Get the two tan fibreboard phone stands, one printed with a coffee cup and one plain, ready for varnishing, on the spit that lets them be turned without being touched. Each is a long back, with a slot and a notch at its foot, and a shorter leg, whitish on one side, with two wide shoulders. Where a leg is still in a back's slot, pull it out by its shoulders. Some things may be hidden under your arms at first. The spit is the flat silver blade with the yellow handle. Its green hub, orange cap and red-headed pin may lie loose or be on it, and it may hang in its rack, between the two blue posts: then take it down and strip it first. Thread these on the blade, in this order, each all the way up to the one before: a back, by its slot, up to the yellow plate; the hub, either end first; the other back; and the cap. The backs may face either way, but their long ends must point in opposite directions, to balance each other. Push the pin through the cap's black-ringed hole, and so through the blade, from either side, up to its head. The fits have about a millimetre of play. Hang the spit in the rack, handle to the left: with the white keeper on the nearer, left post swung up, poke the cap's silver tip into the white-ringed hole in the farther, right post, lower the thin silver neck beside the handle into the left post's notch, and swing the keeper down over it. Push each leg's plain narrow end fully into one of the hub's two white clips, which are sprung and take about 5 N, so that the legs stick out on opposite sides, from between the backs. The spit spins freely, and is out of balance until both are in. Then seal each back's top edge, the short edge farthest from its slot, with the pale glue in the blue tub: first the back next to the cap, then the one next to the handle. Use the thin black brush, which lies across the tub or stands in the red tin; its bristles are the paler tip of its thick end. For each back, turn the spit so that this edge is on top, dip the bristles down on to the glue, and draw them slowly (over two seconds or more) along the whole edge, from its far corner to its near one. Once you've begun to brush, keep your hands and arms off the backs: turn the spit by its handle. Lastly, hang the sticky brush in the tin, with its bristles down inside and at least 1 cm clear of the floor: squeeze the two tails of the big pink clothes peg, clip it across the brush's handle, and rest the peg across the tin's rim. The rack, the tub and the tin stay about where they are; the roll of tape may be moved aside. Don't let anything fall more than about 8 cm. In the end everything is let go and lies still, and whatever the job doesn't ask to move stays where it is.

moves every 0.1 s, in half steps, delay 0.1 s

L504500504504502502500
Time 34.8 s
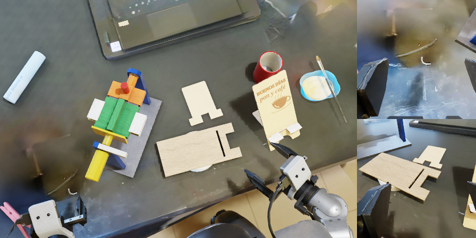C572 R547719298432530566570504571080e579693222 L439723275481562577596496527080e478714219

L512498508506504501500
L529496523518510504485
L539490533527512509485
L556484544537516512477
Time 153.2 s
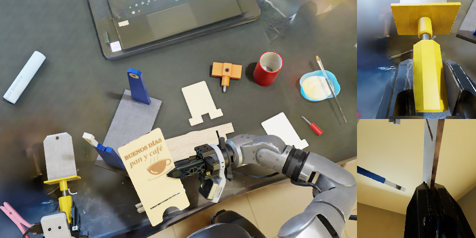C572 R497696284409474467540426446003e578695279 L439732276484545588598500518026e456690195

L497490505
L497490505
L497492505
L497490505
L497492505
L497490505
L497492505
L497492505
R500496504494502499498 L504478518506500501490
R500492509487504500498 L509464531507502499490
R501488516477508497498 L521446548509504496490
R501486521472510497498 L525438553508506493490
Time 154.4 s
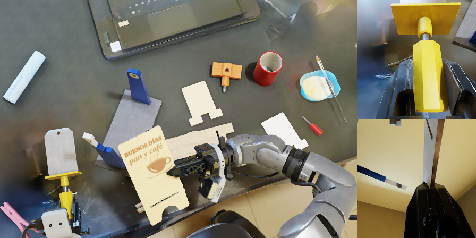C572 R497696286408473470539424448003e578694279 L441729279485543589599499517026e455690196

R502486519472510497498 L525440548508506493490
R501484521470510498498 L525438544505508494490
R503484521468510497498 L527434545504508496490
R504484520470510498498 L524436541504508497490
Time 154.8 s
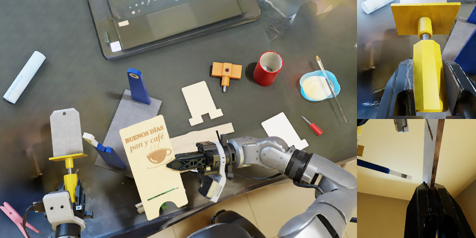C572 R497693290406470482535415461003e579694278 L446718289491540591599495512026e452688201

R504482522467510499498 L525434535504510497490
R504480527464510500498 L521428530503510499490
R504484522471508499498 L514438525503508499490
R505484525469508500498 L510434521503506499490e489488521
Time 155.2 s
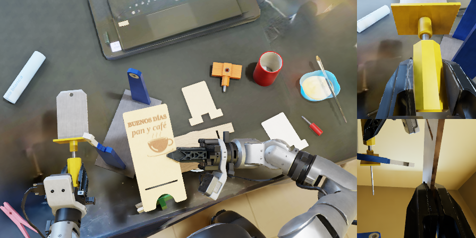C572 R497690293405468493533409474003e581694277 L449709294496540592600495506026e449685205

R506482528462510499498 L505426516503506499490e489482521
R504486522470508501498 L503436513504504500490
R508486524469508500498 L501432507505504498490
R509486531465510498498 L497426505507504499490
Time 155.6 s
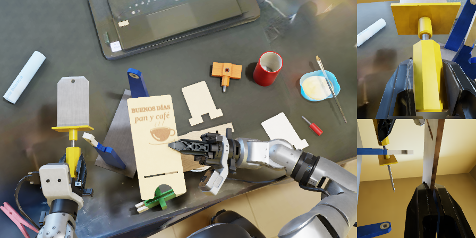C572 R498688298405468504531406489003e582693276 L451699296500540592600494502026e447682208

R513482540456510498498 L498406504511506501490
R513482545453510501498 L503408499512506499490
R515486546453510501498 L511418492510508498490
R517488547453508501498 L521424490512510499490
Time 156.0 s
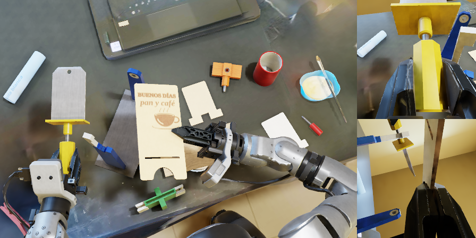C572 R500686305406472519531406514003e584692276 L451686296503536593600495498026e446676209

R518488549453508501498 L533438487510514503490
R519488552453508501498 L542448487511518505490
R520490555453508504498 L548464488507520508490e499502502
R521490555453508504498 L552476490507520508490e499508506
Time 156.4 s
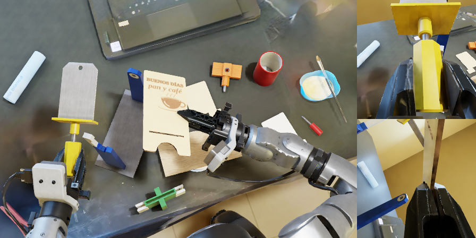C572 R503684314407479531532413538003e585689276 L458679294512534593599498488026e445673208

R524490559453510505498 L552490495503518508490
R528492561453510504498e504492502 L549496500503518508490
R528496561454510506498e502496501 L546506507499516506490
R530498560456512507498 L542516514496512503490
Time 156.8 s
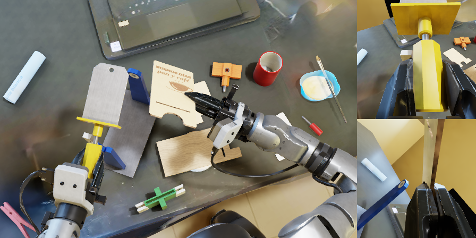C572 R507683323410487540537428559003e586687277 L468678293522534591597503476026e445674210

R530508555455510504498 L533520519494508504490
R529510553455508504498 L530524524492506503490
R524518546454504506498 L529530523491506504490
R521522539454502506498 L531532522491506504490
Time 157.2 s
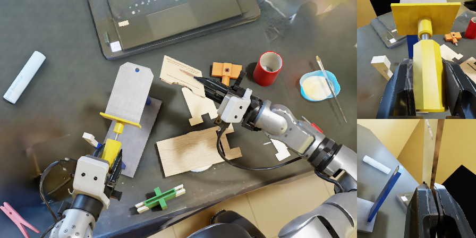C572 R511686331412495547541446573003e586686278 L475681296527537589595504470026e444676216

R515528532455500504498 L534536517493506505490
R513530529455498504498 L540534513496508507490
R510520521471500504498 L525522508499506506490
R510518516477500502498 L528512503504508506490e506522519
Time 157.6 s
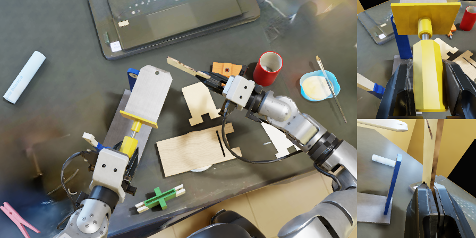C572 R513692336412506546543471585003e585686280 L482689298531543585593506464026e445680223

R508518511479500501498 L526506502504508504490e508522515
R508516511479500501498 L533506501505508503490
R508512511484500501498 L521502502507506504490
R504510502487500500498 L520502501505504503490
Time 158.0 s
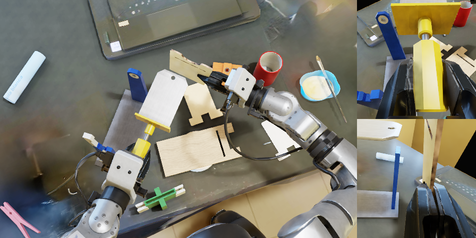C572 R514695337411511545543481588003e585686280 L486691297534542584591508460026e446683225

R501508498491500500498 L517500502504504500490
R497506492492500498498 L519498503504504500490
R501504494 L513496502504504500490
R498502490 L507496504
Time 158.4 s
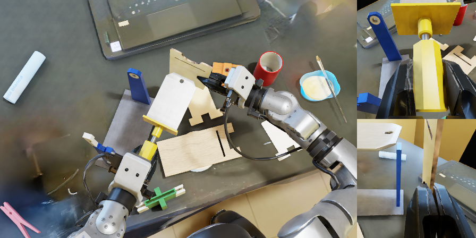C572 R513697336411514544543487590003e585686280 L490692297536542583590510457026e447684226

R498500490 L503494504
R496498489 L502492505
R499498493 L503492504
R501496498 L503492504
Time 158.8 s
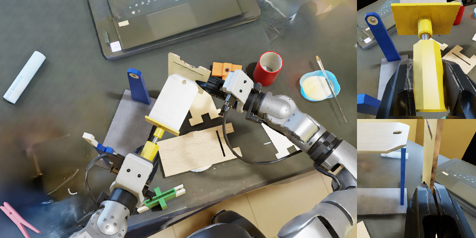C572 R513697334411514544543488590003e585686279 L490693297536542583589510456026e447684226

R502496501 L503492504
R504498502 L503492504
R504496502 L502492505
R504496502 L503492504
R504496502 L502492505
R504496502 L502492505
R504496502 L502492505
R502496501 L502492505
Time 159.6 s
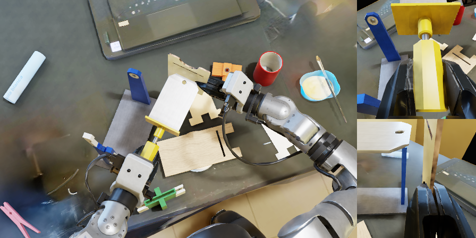C572 R513698334412515544543488590003e585686279 L490693297536542583589510456026e447684226

R501496503 L502492505
R499496502 L501494503
R501496503 L499494502
R501496503
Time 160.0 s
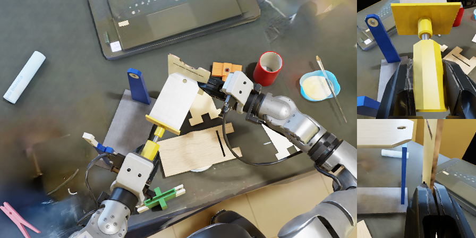C572 R513698334412515544543487590003e585686279 L490692297536541584589510456026e447684226

R501496503
R501496503
R501496503
R501496503
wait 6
R498502495499502502498
R498506490
R496508485
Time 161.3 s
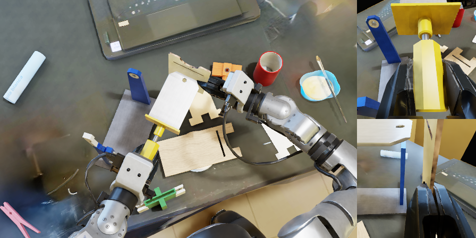C572 R513697334412514545544487589003e586686279 L490692297536541584590510457026e447684226

R496510482
R496508487
R496506491
R496506494
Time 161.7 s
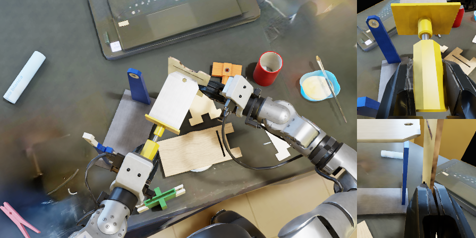C572 R513698333412513546544486589003e586686278 L490691297536541584590510457026e447684226

R498506495
R498506495
R498506495
R498506495
R498506495
R500506496
R500506496
R499506497
R499504497
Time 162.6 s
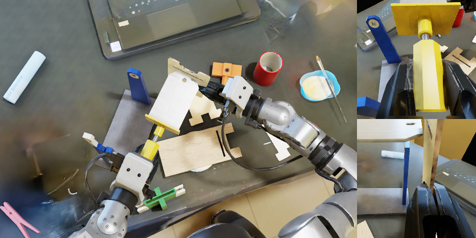C572 R512698332412514545544487589003e586686278 L490691297536541584590510457026e447684226

R499504497
R499504497
R499504497
R499504497
R499504497
R499504497
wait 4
R500500500
R500498500
hold
hold
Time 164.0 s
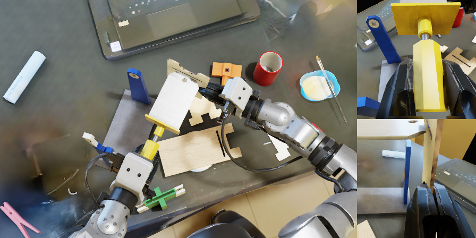C572 R512698332412514545544487589003e586686278 L490691297536541584590510457026e447684226

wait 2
R500500500499500502498
R496500498
R496500494
R496500491
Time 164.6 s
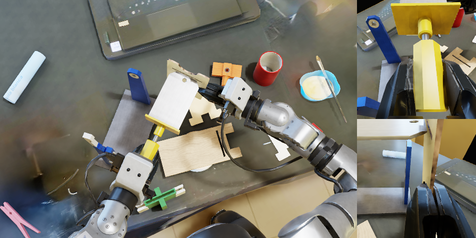C572 R512698332412513545544488589003e586686278 L490691297536541584590510457026e447684226

R495500488
R494500490
R493504487
R492504485
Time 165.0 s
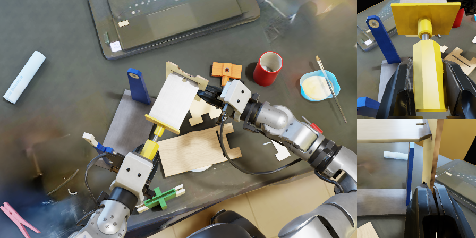C572 R511698330412513545544488589003e586687277 L490691297536541584590510457026e447684226

R492504485
R490504484
R490504484
R491504482
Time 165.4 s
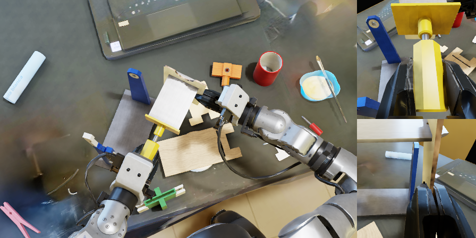C572 R510698328412513545544488589003e587687277 L490691297536541584590510457026e447684226

R493504483
R491504482
R492504485
R490504484
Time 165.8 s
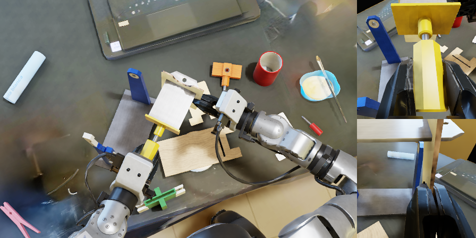C572 R509699325412513545544488589003e587687276 L490691297536541584590510457026e447684226

R490504484
R491504482
R493504483
R491506482
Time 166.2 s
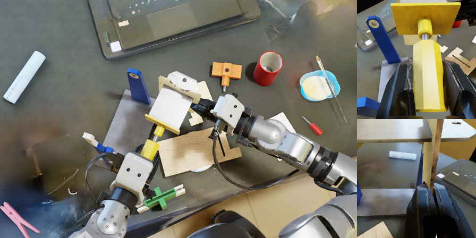C572 R508699323412513545544488589003e587688276 L490691297536541584590510457026e447684226

R490504484
R491506482
R491506482
R491504482
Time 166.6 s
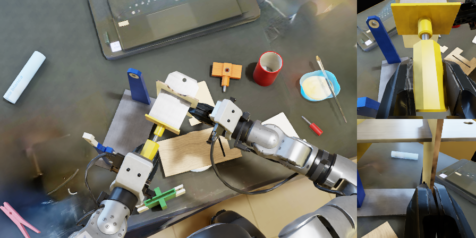C572 R507699321412513545544488589003e587688275 L490691297536541584590510457026e447684226

R491504482
R491506482
R491506482
R491506482
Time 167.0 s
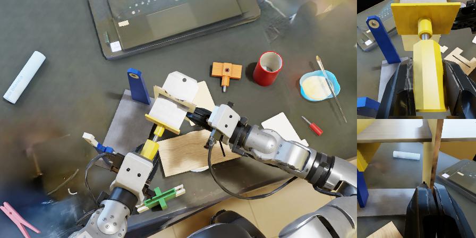C572 R505700319412513545544488589003e587689275 L490691297536541584590510457026e447684226

R492506480
R491504482
R491504482497500501498
R489504481
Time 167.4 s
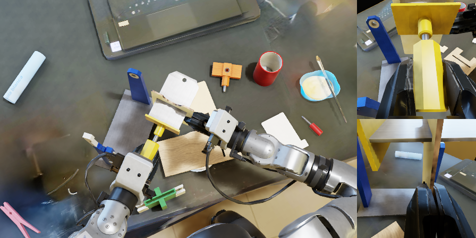C572 R504700316412513546544488589003e587689274 L490691297536541584590510457026e447684226

R490506479
R490506479
R490506479
R491504482
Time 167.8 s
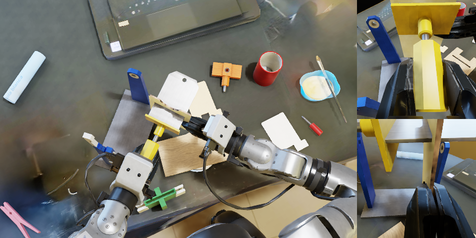C572 R503700314412513546545488589003e587690274 L490691297536541584590510457026e447684226

R492504480
R490506479
R490506479
R490504479
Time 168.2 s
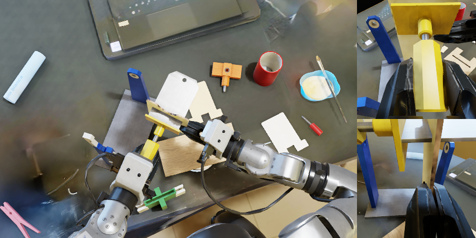C572 R502701311412513546545488589003e586691273 L490691297536541584590510457026e447684226

R490504479
R490504479
R492504480
R493504483
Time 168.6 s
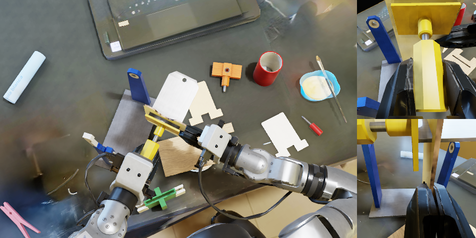C572 R501701309412513546545488589003e586692273 L490691297536541584590510457026e447684226

R494504486
R495504488
R496504491
R496504491
